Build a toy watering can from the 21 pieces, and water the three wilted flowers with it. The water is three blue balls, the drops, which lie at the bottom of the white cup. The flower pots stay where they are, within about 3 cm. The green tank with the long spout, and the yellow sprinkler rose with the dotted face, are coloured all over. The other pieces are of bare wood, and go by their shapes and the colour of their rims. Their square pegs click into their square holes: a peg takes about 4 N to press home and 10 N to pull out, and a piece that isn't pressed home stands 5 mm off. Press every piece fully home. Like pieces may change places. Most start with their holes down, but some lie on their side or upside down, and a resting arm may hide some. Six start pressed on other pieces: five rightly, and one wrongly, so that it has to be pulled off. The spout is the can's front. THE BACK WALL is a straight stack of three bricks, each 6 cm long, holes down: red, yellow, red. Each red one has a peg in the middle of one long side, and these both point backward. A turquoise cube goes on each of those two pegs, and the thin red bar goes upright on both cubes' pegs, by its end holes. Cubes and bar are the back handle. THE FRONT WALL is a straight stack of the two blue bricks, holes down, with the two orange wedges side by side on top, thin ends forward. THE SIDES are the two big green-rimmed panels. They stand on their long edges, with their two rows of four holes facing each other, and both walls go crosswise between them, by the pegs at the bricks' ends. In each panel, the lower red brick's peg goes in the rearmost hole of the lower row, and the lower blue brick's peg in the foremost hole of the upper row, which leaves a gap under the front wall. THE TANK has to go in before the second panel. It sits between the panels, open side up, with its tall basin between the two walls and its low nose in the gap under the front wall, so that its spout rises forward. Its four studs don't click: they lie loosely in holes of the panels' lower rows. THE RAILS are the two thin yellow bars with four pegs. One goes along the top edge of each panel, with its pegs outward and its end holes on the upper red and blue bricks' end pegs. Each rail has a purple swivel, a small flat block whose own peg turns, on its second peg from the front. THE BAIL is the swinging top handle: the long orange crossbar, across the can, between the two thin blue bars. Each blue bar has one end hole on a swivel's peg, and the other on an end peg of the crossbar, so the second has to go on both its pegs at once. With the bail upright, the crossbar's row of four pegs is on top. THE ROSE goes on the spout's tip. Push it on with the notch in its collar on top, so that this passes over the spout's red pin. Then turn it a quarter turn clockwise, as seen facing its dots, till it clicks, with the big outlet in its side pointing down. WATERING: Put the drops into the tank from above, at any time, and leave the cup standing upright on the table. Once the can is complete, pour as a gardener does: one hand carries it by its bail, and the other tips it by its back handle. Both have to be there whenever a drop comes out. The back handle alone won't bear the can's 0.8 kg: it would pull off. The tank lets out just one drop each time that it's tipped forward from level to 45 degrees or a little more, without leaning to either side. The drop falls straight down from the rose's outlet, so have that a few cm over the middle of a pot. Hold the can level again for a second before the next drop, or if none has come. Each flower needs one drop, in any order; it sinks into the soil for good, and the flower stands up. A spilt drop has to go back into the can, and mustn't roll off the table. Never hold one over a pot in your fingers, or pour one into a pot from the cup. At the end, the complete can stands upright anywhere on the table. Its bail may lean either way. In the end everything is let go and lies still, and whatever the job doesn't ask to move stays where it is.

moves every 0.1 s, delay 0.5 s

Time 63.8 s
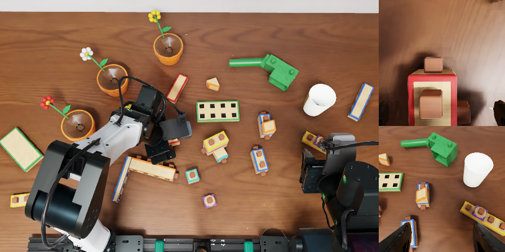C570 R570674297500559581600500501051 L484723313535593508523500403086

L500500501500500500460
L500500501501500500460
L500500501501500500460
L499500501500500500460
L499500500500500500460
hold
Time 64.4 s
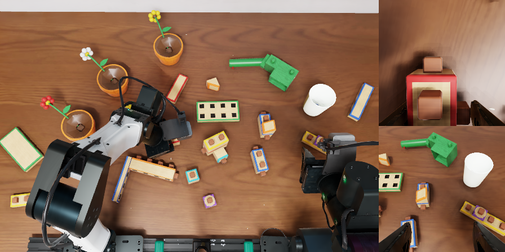C570 R570674297500559581600500501051 L484723313535593508523499403045

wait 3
R498502501498500501500 L501492505502500500490
R496505503497499503500 L503485509504500499490
R492512506493497506500 L505477510504500500490
R486518509489495510500 L507469511505499500490
R479527511484494516500 L516453515507498499490
R474532512481492521500 L522441518508496499490
R469536510478492527500 L532433518509494499490
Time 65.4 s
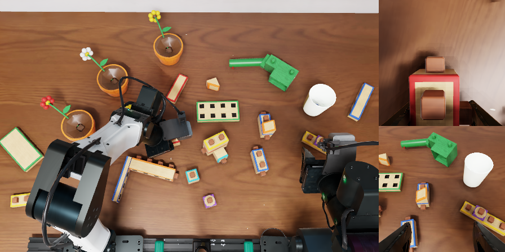C570 R570674297500559581600500501051 L484724313535593508523500403042

R466537508476492531500 L537430515510491499490
R464536504475493535500 L544436508510489498490
R463533501475495537500 L547441504509486498490
R464528498476497538500 L546458499507485498490
R465522497477499539500 L544472497506484497490
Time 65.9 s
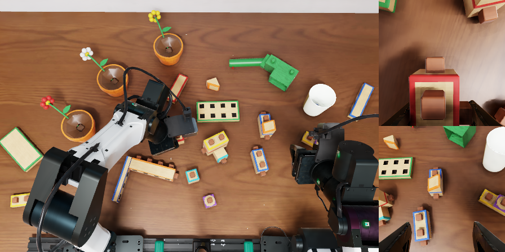C570 R564685301484574565598517505051 L490712313534594507523499403042

R470516496478501538500 L532487496505485498490
R473511496479502537500 L524495498504486498490
R478504497484503531500 L514499503504489498490
R482500498488503526500 L507502504503491499490
R487497498492502519500 L500505503501494501490
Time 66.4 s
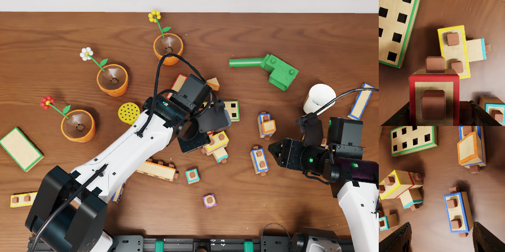C570 R552701303449578537582556495051 L509698309534593514531503405042

R490497498494501515500 L498506503501496502490
R493497498496501510500 L498504504502497502490
R494497498497501507500 L498502503502498502490
R496498498498501505500 L498500503502498502490
R496499498498500504500 L498500503
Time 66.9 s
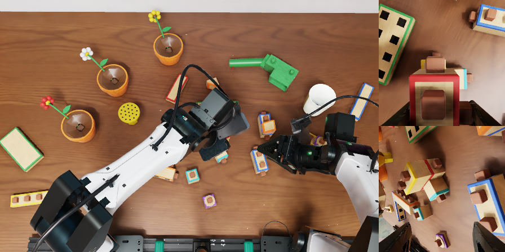C570 R545705302427564525560577478051 L517697307536591519540503409042

R496499498498500504500 L498500503
R497499498498500504500 L498500503
R497499498498500504500 L498500503
R497499498498500504500 L498500503
R497499498498500504500 L499500502
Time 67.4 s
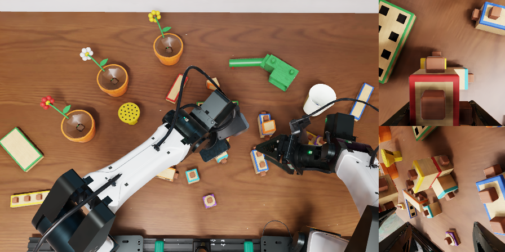C570 R544705302423559524554580475051 L517699307535592520542503409042

R497499498498500503500
R497500498498500503500
R497500498498500503500
R497500498498500503500
R497500498498500503500
R497500498498500503500
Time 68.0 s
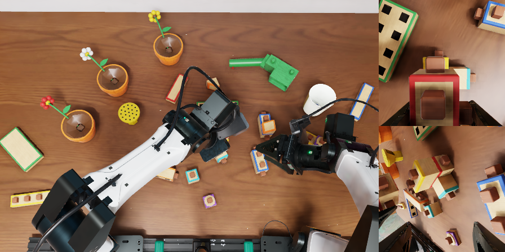C570 R544705302423559524554581475051 L517699308534592521543505410042

R497500498498500503500
R498500498
R498500499
hold
hold
L501503500
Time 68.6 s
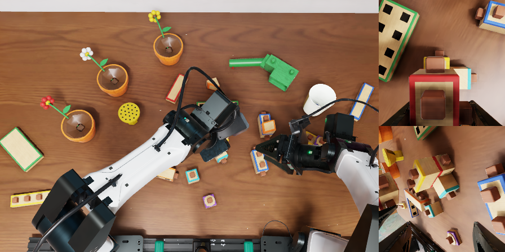C570 R543705301422558524553581475051 L517699308533592521543505410042

L503506500500501499490
L503511500
L502514500
L501512501
L500509501
L500505501
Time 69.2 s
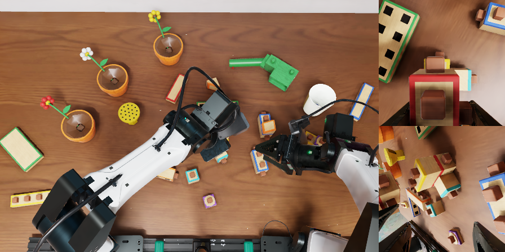C570 R543705301421557523552581474051 L518699308534591522543506410042

L500504501
L499503501
L499502500
hold
hold
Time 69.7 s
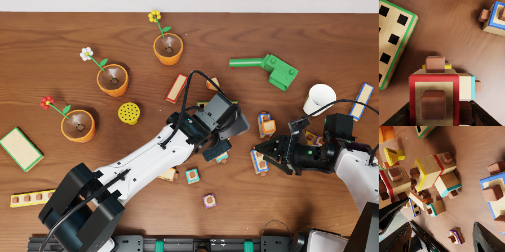C570 R543705301421557523552582474051 L518703309534591522543506410042

L499500501
L499499502501500500490
hold
hold
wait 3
L499500501
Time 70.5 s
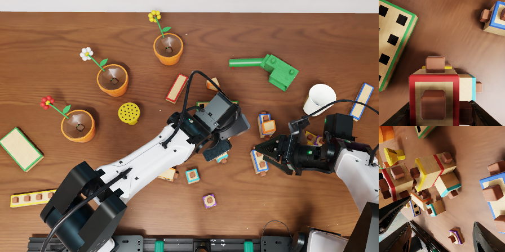C570 R543705301421557523552582474051 L519704310534591522543506410042

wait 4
L500502499
L499505499499500501490
L499507499
L499508499498500502490
L498510498497500503490
L497511498497500503490
L496514498497500504490
L494516497497500505490
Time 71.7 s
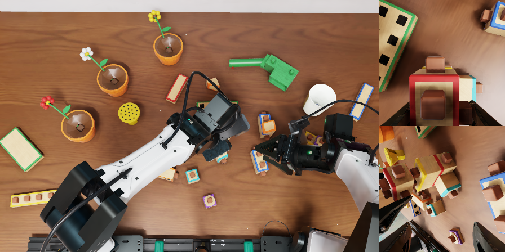C570 R543705301421557523552582474051 L519704309534591522543506410042

L494516497496500505490
L494516497496500505490
L495516497497500505490
L495516497497500505490
L494516497496500505490
L494516497496500505490
L494516497497500505490
L495516497497500505490
L493516499497500505490
L492516502498499505490
L491515504499499506490
L490515506500499506490
L489515508500498506490
L488515509500498506490
L489515507499498506490
L491515503498499505490
L493513500497499504490
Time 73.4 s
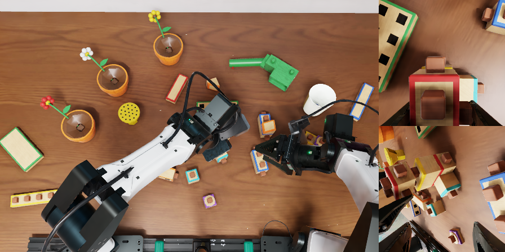C570 R543705301421557523552582474051 L518705310534591523543507410042

L493513500497499504490
L493513500497499504490
L493513500497499504490
L493513500497499504490
L493513500497499504490
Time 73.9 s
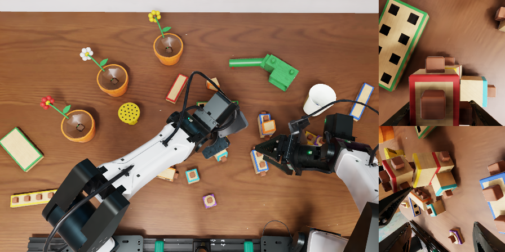C570 R543705301421557523552582474051 L517705312532591526544510411042

L495514497496501504490
L498514494495502503490
L500514491495503502490
L502514488494504502490
L504515485493505502490
L506514483492506501490
L505515484492506501490
L505514485493505501490
L503513488494504501490
L500511492495502501490
L500511491495502501490
L500511491495502501490
L500511491495502501490
L500511491495502501490
L500511491495502501490
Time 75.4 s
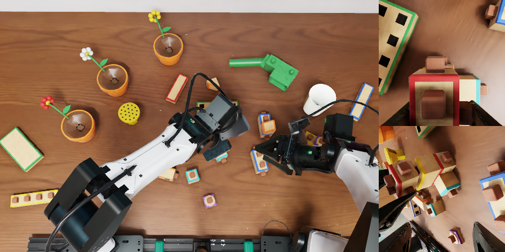C570 R543705301421557523552582474051 L518706310533592523541508409042

L495516491492501504490
L490521490489499506490
L490522490487499506490
L492524488485499505490
L488531485485499507490
L484537480485499508490
L479544476484499511490
L474551471482499514490
L473550471483499514490
L472548471484499514490
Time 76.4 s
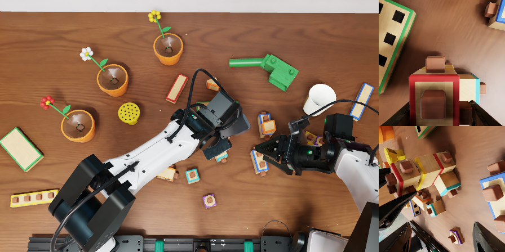C570 R543705301421557523552582474051 L519707311531593519541505409042

L473548472484499514490
L474546473485499514490
L474546473485499514490
L474546473485499514490
L485528484490499508490
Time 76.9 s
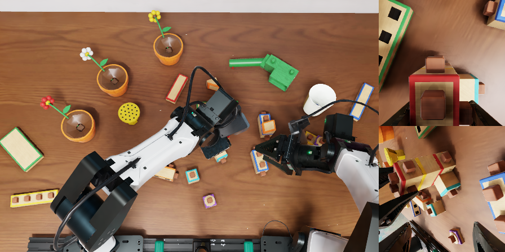C570 R543705301421557523552582474051 L518707310532593516542502409042

L495511494495499503490
L502498500499500499490
L509483507503500495490
L507487504501500496490
L504492502500500498490
L505492502
L505491502
L505491502
L505491502
L504491502
L504491502
L505491502
L505492502
L504491502
L504491503
L504492502
L505491502
L505492502
L504492502
L504492502
L504491502
L504492502
L505492502
L505492502
L504492502
L504492502
L504491502
L504491502
L505492502
L505492502
L502496501
L500500500500500500490
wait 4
L500500500500500500517
L500500500500500500517
L500499500500500500515
hold
hold
hold
R501499502500499498500 L500495501
R502499504500499496500 L501491502501500499500
R505497510499497491524 L502484503502500498500
R507494518498495485524 L504478505503501497500
R510492526499491477511 L502471504503501496500
R513492530499488471500 L502464505504500495500
R517495532500485465500 L496456506506498494500
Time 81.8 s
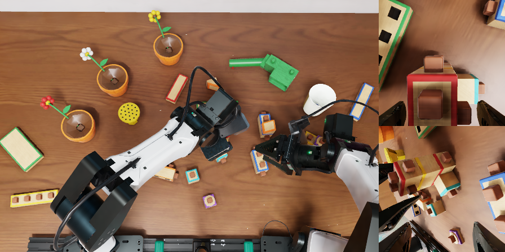C570 R543705301421557523552581474051 L518708310532593516542501409058

R520499533501484462500 L490449508507495493500
R522507534502483460500 L476447510507491493500
R524513534502482459500 L466450510507487493500
R524519533502482460500 L455451510509482492500
R523521532503483461500 L446455507510479491500
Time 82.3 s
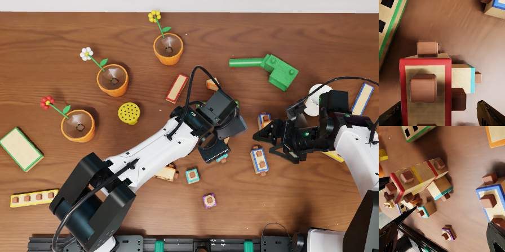C570 R546701308436576509572564474074 L516706308529595514541500409058

R520519527503486467500 L438458504510475491500
R518516523503488473500 L434460502511473491500
R515511518503492480500 L433465496512471492500
R512508514503494485500 L432469491512470492500
R508503511503496490500 L433474485513469492500
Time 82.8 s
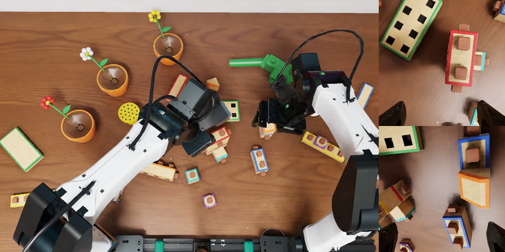C570 R551707321475597497597525494074 L502689311534590527555504417058

R505500510504497493500 L433478482513468491500
R504498509504497495500 L436484477513468491500
R502498508503497496500 L439488475514468491500
R502498506502497497500 L447494475513471492500
R502497506502497497500 L454498476512473493500
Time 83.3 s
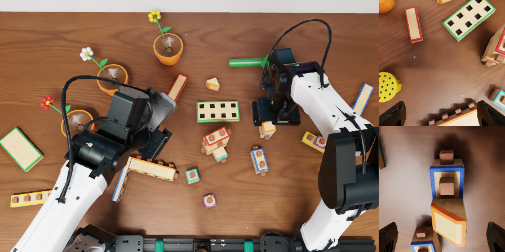C570 R556714324496600494600504503074 L476676309530579553582507443058

R502498506502498497500 L465500480510478495500
R501498506502498497500 L472502483508481496500
R501498506502498497500 L481500489505486497500
R502498506502498497500 L486500492503490497500
R502498506502498497500 L490499495502493498500
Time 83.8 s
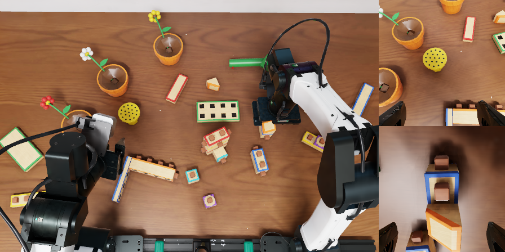C570 R556714325498600495600502504074 L453671300512563577598505480058

R501498506502498497500 L493499496502495499500
R501498506502498497500 L496498497501497499500
R502498506502498497500 L497498497501497499500
R502498506502498497500 L497498497501497499500
R502498506502498497500 L497498497501497499500
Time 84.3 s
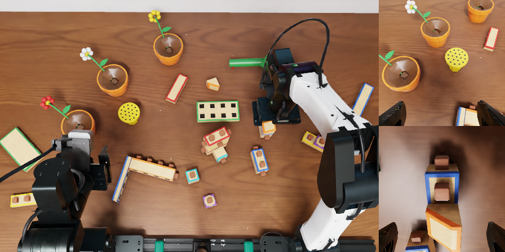C570 R556714325498600495600502504074 L447672297503557582600503495058

R502498506502498497500 L498498497501497499500
R501498506502498497500 L498498497
R501498506502498498500 L497497498
R500498505 L497498498
R500498504 L498498498
R500498505 L499498498
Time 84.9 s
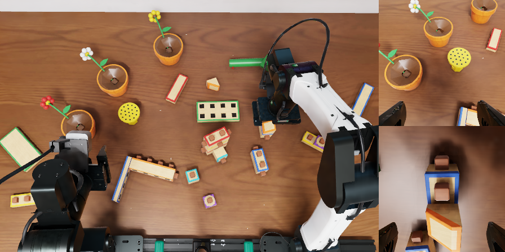C570 R556714325498600495600502504074 L446673296501557582600502497058

R500498504 L498498498
R500498504 L498498498
R500498504 L498498498
R500498504 L499497498
R500498504 L499497498
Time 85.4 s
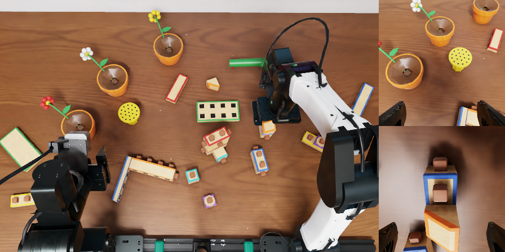C570 R557714325499600496600501505074 L446673296501557582600501498058

R500498504 L498497498
R500498504 L498497498
R500499503 L498497498
L499497498
L499497498
L499497498
L498497498
L498497498
R499501501 L498497498
R499503501 L499497498
R499509501501500500500 L499497498
R499513500 L499497498
R500519496 L499497498
R501526490497500499500 L498497498
R501527488496500499500 L498497498
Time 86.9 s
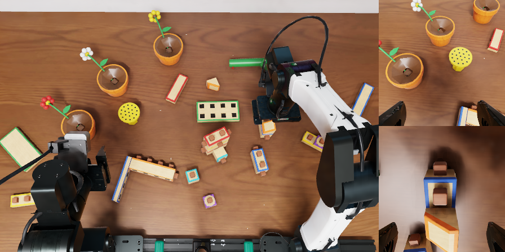C570 R556713326500600497600500506074 L446673296500557582600501498058

R502526487496500499500 L498497498
R502522489496500499500 L499497498
R502519489496500499500 L499497499
R502516489496500500500 L499497499
R502514489497500500500 L499497498
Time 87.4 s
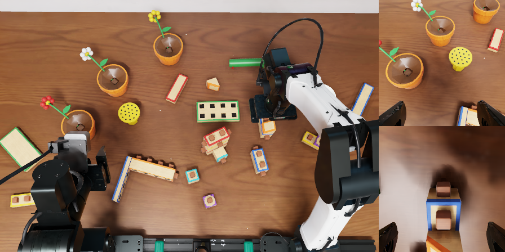C570 R555718330499600502600500507074 L446673296500557582600501499058

R502511488497500500500 L499497498
R502509488496500500500 L499497499
R502508489496500500500 L499497499
R502507490496501500500 L498497498
R502506490497501500500 L498497498
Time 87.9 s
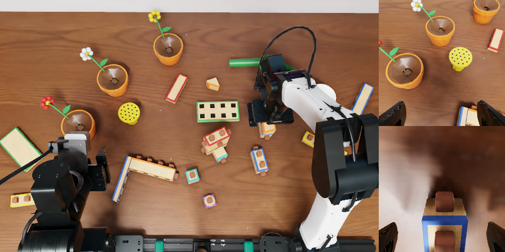C570 R555724330500600502600500507074 L446673296500557582600501499058

R502506490497501500500 L498497498
R502505490497501500500 L499497499
R502505490497500500500 L500497499
R502505490 L499497498
R502505490497501500500 L498497498
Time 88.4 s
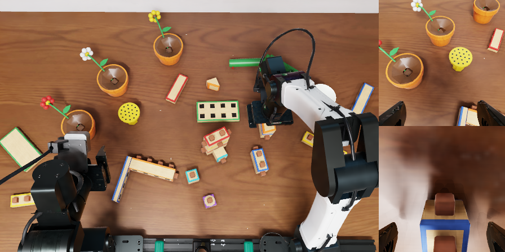C570 R556725329500600502600500507074 L446673296500557582600501499058

R502505490497501500500 L499497499
R502505490497501500500 L499497499
R502505490497501500500 L498497498
R502505490 L498497498
R502504492 L499497498
R501502495 L500497499
R500501498 L499497499
L498497498
L498497498
L499497498
L500497499
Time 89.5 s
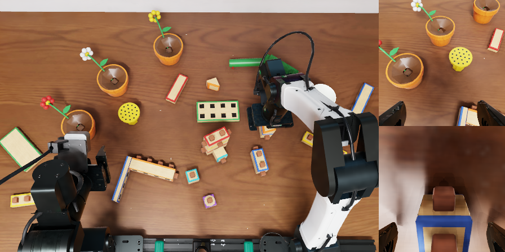C570 R556727327500600499600500507074 L446673296500557582600501499058

L500497499
L499497498
L498497498
L498497498
L499497499
L499497499
R501499500500500500460 L499497498
R501499500500500500460 L499497498
R500499500500500500460 L499497499
R500499500500499500464 L498497499
R500499500500500500469 L498497498
R500499500500500500469 L499497498
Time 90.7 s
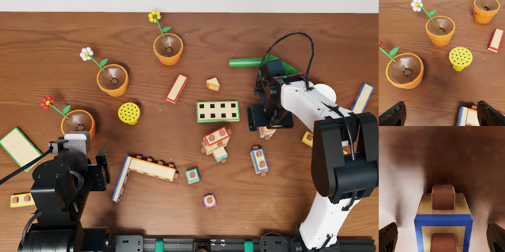C570 R556727327500600499600500507053 L446673296500557582600501499058

R500499500500500500469 L500497499
L499497499
L498497498
L498497498
L499497499
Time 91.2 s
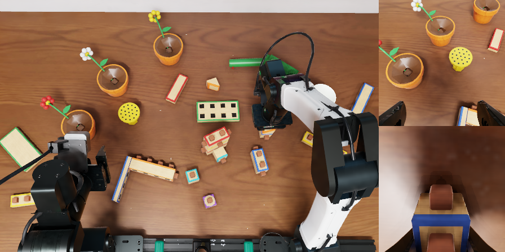C570 R556727327500600499600500507032 L446673296500557582600501499058

L500497499
L500497498
L499497498
L498497499
L498497498
L499497498
L499497499
L499497499
L499497498
L499497498
L498497499
L498497499
L499497498
L500497498
L499497499
L498497499
L499497499
L499497498
L499497498
L499497499
L499497499
R499491507503500500490 L502496500501500498500
R498482512505499501490 L506495502501501496500
R497474510506499501490 L518493508500503490500
R497468506506499501490 L529490513498505485500
R496462489503498501490 L546486518495507478500
R494460477502496501490 L557478520494508473500
R491460465503494502490 L568475519492507469500
R489463454503493503490 L574477516489506467500
R490476448501492504490 L578480509485505468500
R490486449501492504490 L579481504482505470500
R492501457500493503490 L579483497480504472500
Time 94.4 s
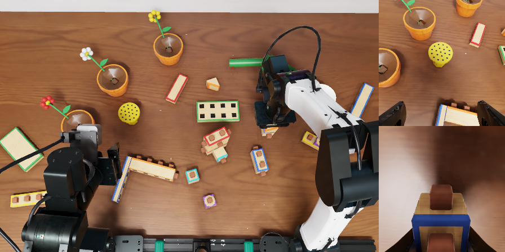C570 R556716324500600500600500507032 L458674300517563575598485490058

R494509464500493503490 L579485492479503474500
R496514476498495502490 L576492487478503478500
R496514485499496501490 L573494485479502480500
R496511492499496501490 L563505487482501484500
R497509493498497501490 L555516489484500486500
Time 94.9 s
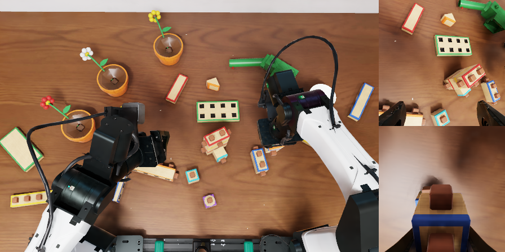C570 R553705308497600504599502514032 L486672304545568558588454486058

R497505496499497501490 L539532493488500490500
R497505496 L525551493489500494500
R497505496 L508564491491500499500
R498505496 L500564489493500500500
R497504496 L496550489496500500500
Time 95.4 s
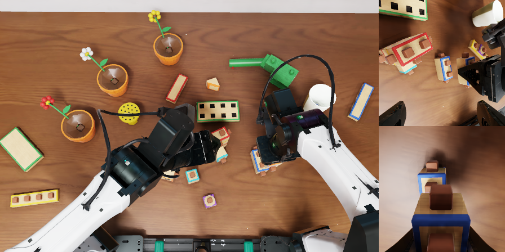C570 R553709300496600502598503517032 L517677299564569534574433497058

R497504496 L495540489497501500500
R498504496 L497524491
R497504496 L499514493
R497504496 L501505496
R497504496 L503501497
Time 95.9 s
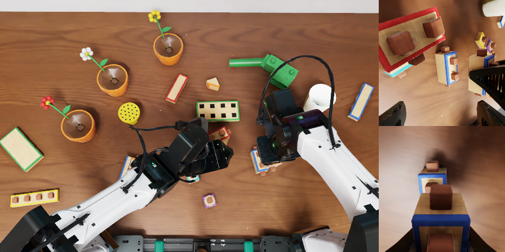C570 R553710300496600503598504517032 L521700298567568530571429503058

R498504496 L503500497
R497504496 L503499498
R498503497 L503500498
R498503497 L503500497
R498503497 L503500498
